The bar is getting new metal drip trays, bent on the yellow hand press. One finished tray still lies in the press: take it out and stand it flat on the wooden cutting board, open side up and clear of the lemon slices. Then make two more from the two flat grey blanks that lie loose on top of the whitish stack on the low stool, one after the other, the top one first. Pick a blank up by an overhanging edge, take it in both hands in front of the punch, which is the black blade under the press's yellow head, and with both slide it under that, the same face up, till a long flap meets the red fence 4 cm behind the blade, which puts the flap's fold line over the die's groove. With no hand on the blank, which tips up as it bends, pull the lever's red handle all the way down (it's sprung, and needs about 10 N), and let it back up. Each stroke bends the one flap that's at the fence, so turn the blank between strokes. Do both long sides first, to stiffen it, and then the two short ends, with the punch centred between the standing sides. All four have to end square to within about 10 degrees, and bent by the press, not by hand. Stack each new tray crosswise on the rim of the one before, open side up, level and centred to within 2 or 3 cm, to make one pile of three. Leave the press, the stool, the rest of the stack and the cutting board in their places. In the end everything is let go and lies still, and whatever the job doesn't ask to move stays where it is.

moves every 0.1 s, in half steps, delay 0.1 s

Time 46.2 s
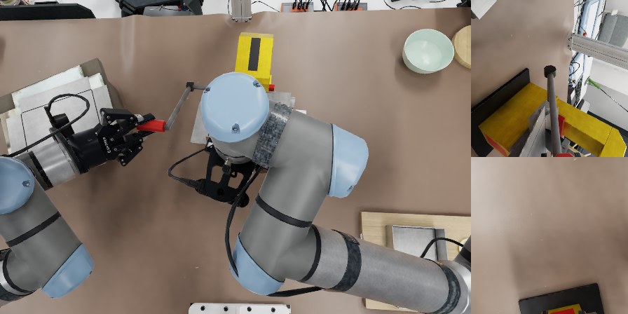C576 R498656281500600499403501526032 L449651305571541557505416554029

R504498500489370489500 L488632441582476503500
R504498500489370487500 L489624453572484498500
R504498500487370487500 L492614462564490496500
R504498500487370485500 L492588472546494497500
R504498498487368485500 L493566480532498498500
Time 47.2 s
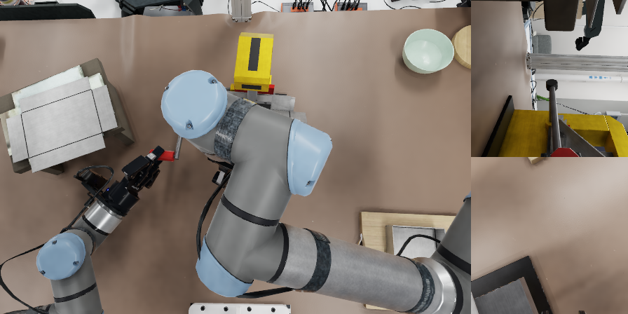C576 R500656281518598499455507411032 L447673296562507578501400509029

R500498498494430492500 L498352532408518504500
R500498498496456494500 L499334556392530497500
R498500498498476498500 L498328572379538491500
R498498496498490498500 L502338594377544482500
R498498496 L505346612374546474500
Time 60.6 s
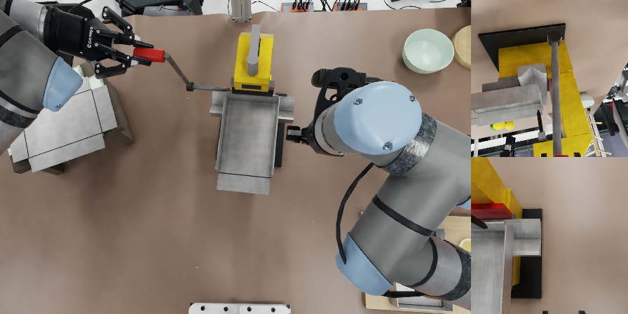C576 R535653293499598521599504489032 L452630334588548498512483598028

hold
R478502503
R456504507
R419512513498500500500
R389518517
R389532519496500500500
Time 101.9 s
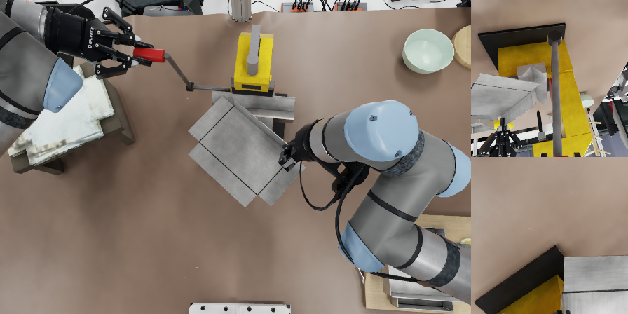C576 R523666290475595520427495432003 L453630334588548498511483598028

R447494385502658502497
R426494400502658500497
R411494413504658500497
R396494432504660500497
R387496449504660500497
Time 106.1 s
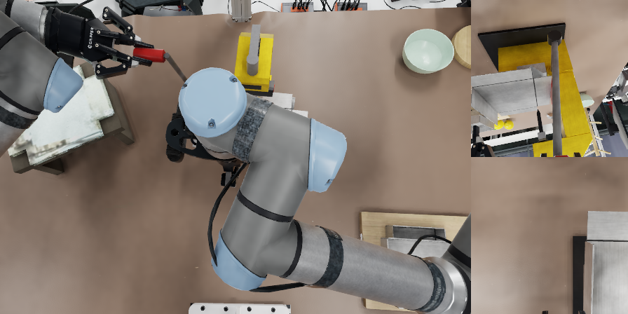C576 R495656282503600500511499599032 L453630334588548498511483598028

R509500491
R504502496
hold
hold
hold
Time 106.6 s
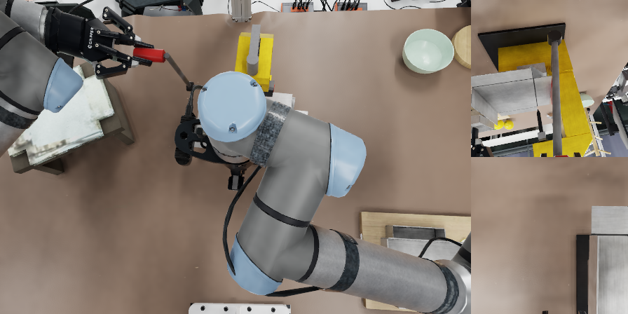C576 R497655281500600500511500599032 L453630334588548498511483598028

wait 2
R500500502502484500500 L497506478514500501500
R500500502502468500500 L493512456526498502500
R500498500502438500500 L489530421551496507500
R500498500500412500500 L483546391569492512500
R502498498500392500500 L481554385575490515500
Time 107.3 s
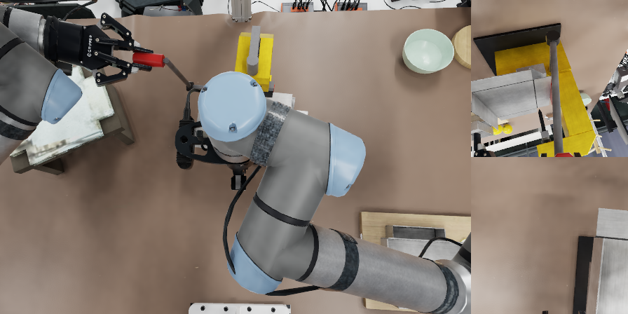C576 R497656281500600500499500600032 L452631329588548504511473596028

R502498498500382500500 L479558389575486519500
R502498498500376500500 L480556405565484522500
R504498498500372500500 L481554421555484521500
R504500498500370500500 L483562427555480523500
R504500498500368500500 L483570427559476522500
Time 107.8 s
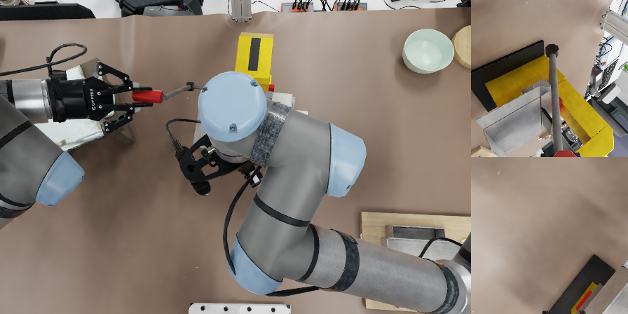C576 R497656281500600500442500581032 L450639314582550528508441580028

R504500498498368500500 L483586425569470522500
R506500498498368500500 L483602417578466523500
R506500498496370498500 L483616421581464519500
R506500500494370496500 L483624425583464515500
R506500500492370493500 L484630435583470509500
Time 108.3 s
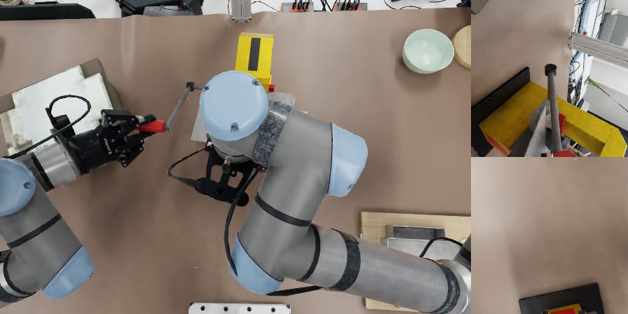C576 R498656281501600499403501526032 L449651304571541557505416554029

R504498500489370489500 L484632443582476503500
R504498500489370487500 L487624455572484500500
R504498500487370487500 L488614465564490498500
R504498498487370485500 L489588477546494497500
R504498496487368485500 L489566485534496498500
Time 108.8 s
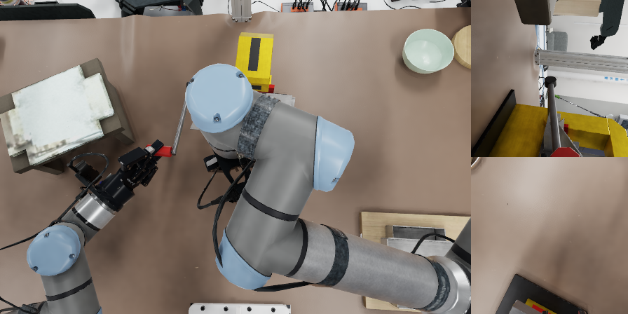C576 R499656281508600496409506459032 L449669297563513576501401516029

R504500496487370485500 L491538491516498499500
R504500496487372485500 L492518493504498502500
R502500496487378487500 L492476500480500503500
R502500496487386487500 L492444504460502506500
R502500496489408489500 L493394520430510506500
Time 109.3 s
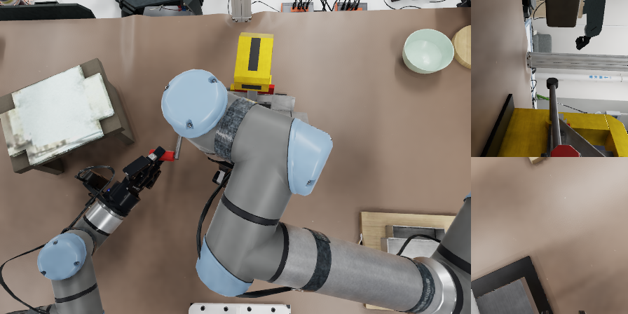C576 R500656281517598499455507411032 L448673296562507578501400509029

R500500496491430491500 L496352536408518506500
R500500496496456494500 L498334558392530499500
R498500496498478498500 L497328576381538491500
R498500496500490500500 L498338596377542482500
R498498496 L501346614374546474500
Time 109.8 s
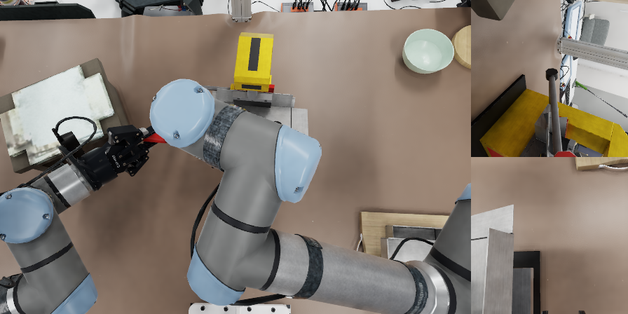C576 R500656281522598501488504401032 L450651304573541555505417555028

R498498496 L507362642370542470500
L510372664366538466500
L508394662378528473500
L503416652393520483500
L497446610423512493500
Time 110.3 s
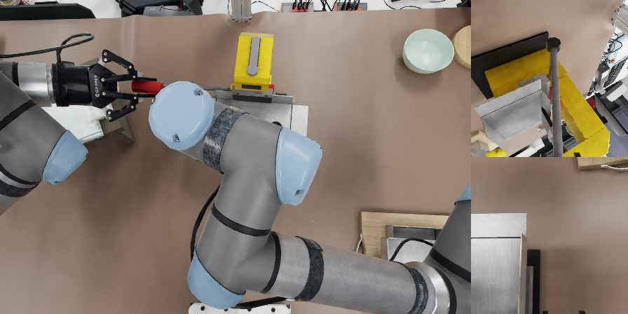C576 R500655281521598502489504401032 L453636322587548515508458590028

L492468573452508499500
L494484540474504502500
L495492520488502501500
L497498510
L496500504
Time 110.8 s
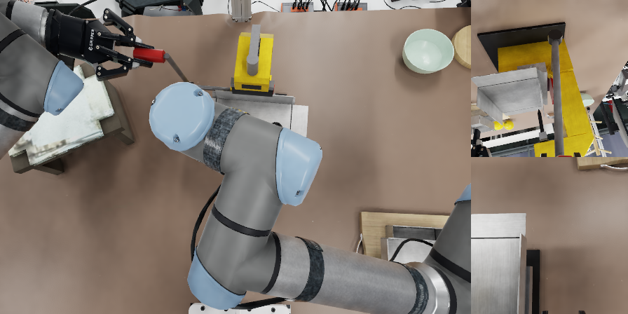C576 R500655280521598502489504401032 L453630333588548498512482598028

L498500502
hold
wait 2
R497500520
R496500540
R496504562
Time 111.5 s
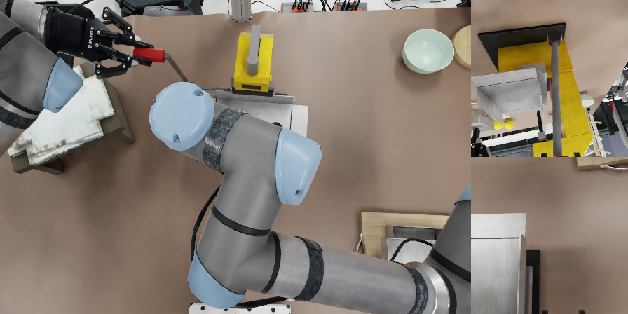C576 R500656281521598502489504401032 L452630334588548498511483598028

R495508580
R499522578
R502536570
R509550548
R512562527
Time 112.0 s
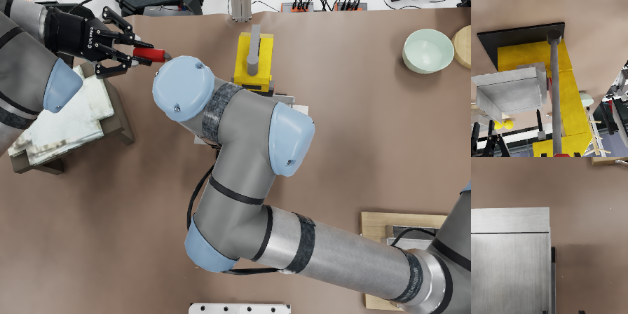C576 R499659292521598502489504401032 L453630334588548498511483598028

R513558513
R514554507
R510538501
R506526500
R504514498500500498468
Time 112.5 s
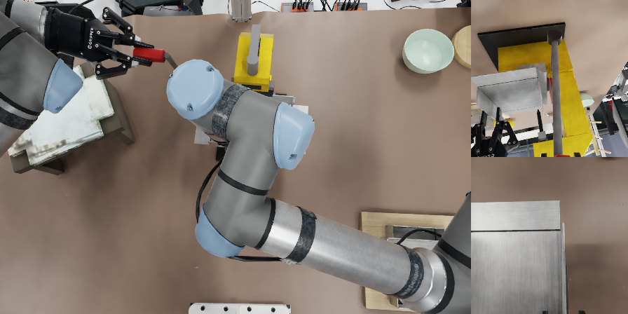C576 R501666294521598502488504401032 L453630333588548498511483598028

R502506498500500498468
R500504498500500498468
hold
R498500498500500500477
R498498498500500500493
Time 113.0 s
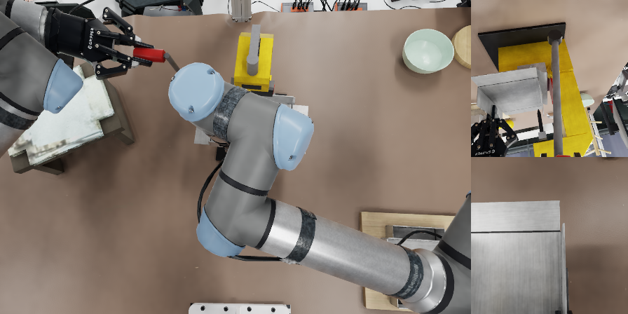C576 R502668294522598502488504401005 L453630333588548498512483598028

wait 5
R498496492
R497494484
R502494460500482500497
R508492437500466500497
R525496422500432500497
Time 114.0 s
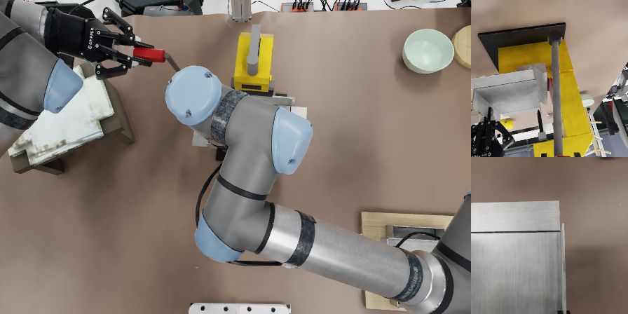C576 R501666291522598502490504401003 L453630333588548498512483598028

R541498415500404500497
R554500437500378500497
R564500460500360500497
R564500492500350500497
R563500518500346498497
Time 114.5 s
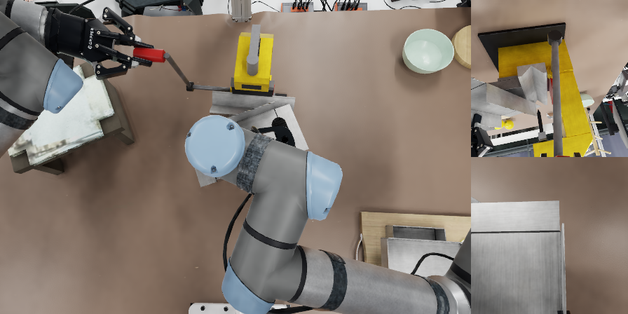C576 R506666281517598512540504408003 L453630333588548498511483598028

R557502545502346498497
R550500563502348498497
R543500578502368500497
R533502580502388500497
R524504573502424500497
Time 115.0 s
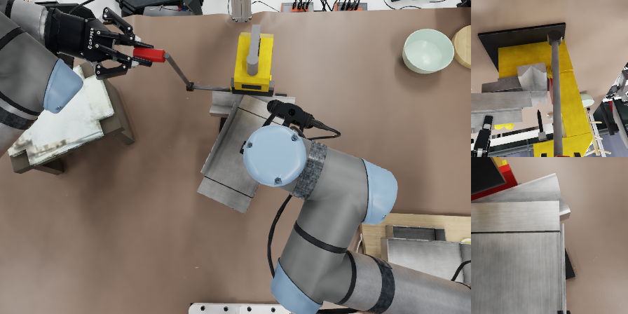C576 R514666287504598521593504463003 L453630333588548498511483598028

R518506565500454500497
R513508551500476500497
R511506541500490500497
R508506528
R505502518
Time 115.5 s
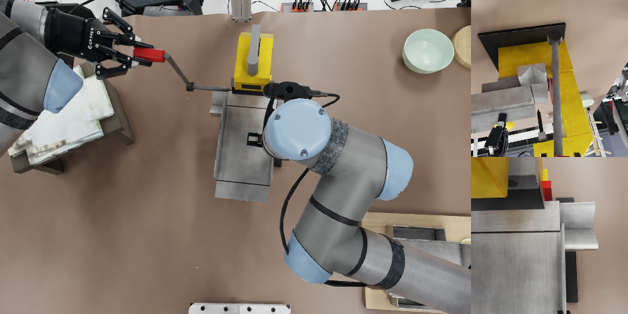C576 R516667295498598521599504488003 L453630333588548498511483598028

R505502512
R504500508
R502500506
R502500506
R502500504
R502500504
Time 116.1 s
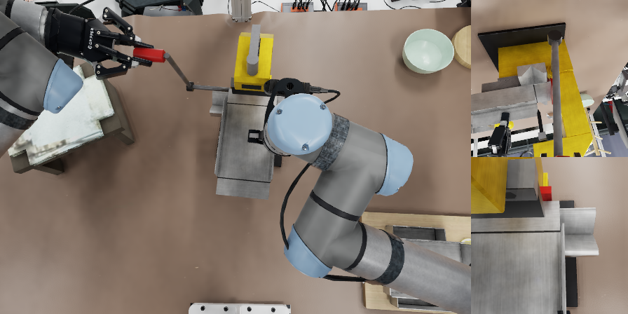C576 R516667297498598521599504489003 L453630333588548498511483598028

hold
hold
hold
R500500500500500500529
R500502500500500500529
R502486498500500500529
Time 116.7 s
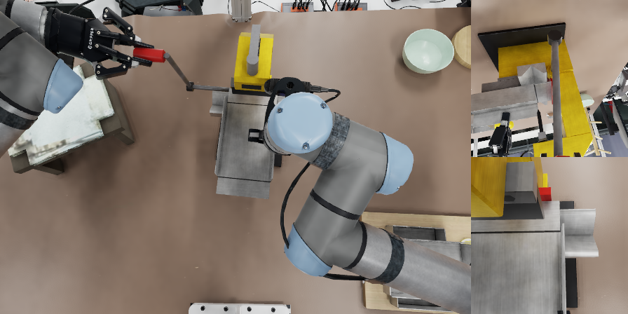C576 R517667297498598521599505489003 L453630333588548498511483598028

R502470494500500500529
R509446487500500498522
R515426481500500500506
R549424479
R583426477
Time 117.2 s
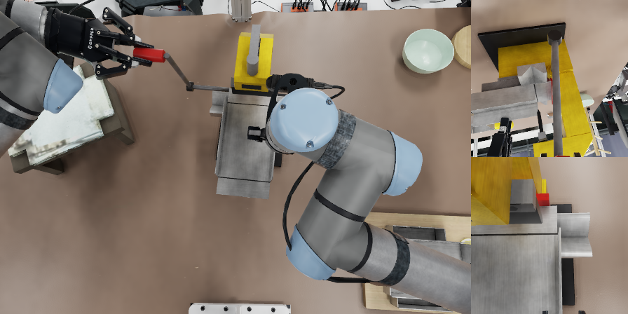C576 R518660296498598521599504489032 L453630333588548498511483598028

R607444479
R621462483
R595478486
R566488490
R538494492
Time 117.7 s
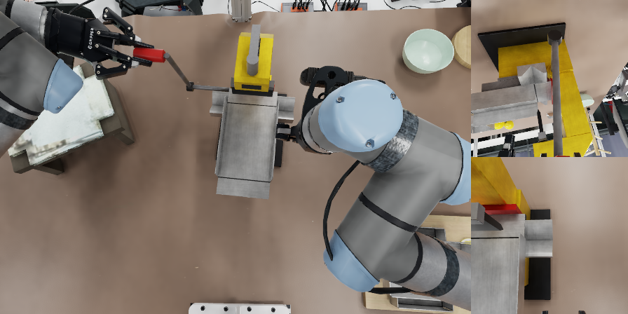C576 R532653295498598522599505489032 L453630333588548498511483598028

R520498495
R508500496
hold
R496502498
R494502500
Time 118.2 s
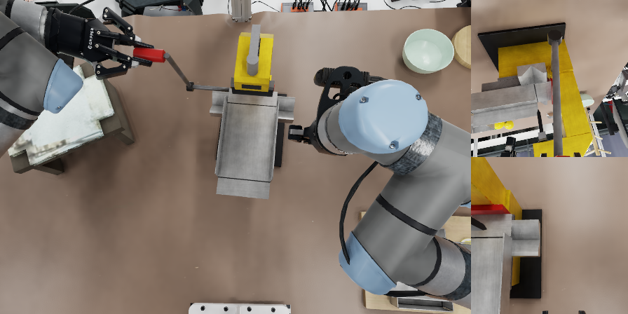C576 R536653294498598521599505489032 L453630333588548498511483598028

R492502500
R492502500
R494502500
R496502500
hold
hold
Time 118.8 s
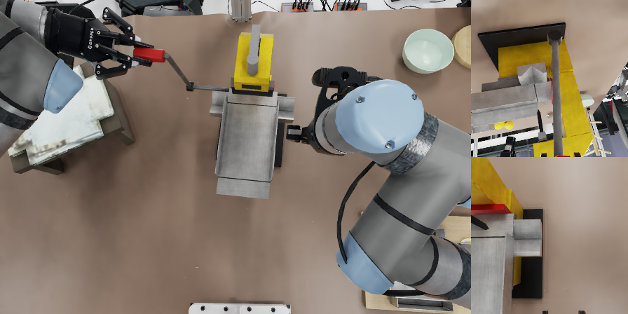C576 R535653294498598521599504489032 L453630333588548498512483598028

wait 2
L497506480514498501500
L493512458526498502500
L487528423551494507500
L483546391569492512500
L483556385573490518500
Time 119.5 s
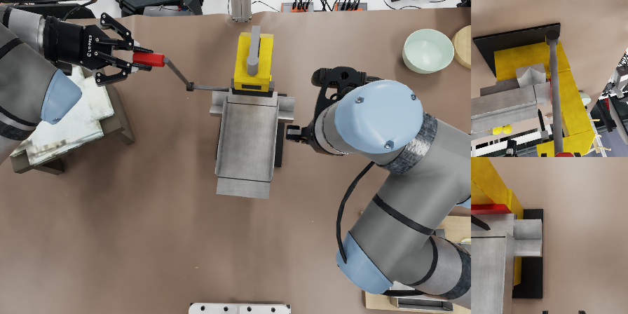C576 R535653294498598521599505489032 L452631329588548504511473596028

L481560387573488522500
L480558405565486522500
L481556419557484521500
L483562425557480523500
L483570427559476522500
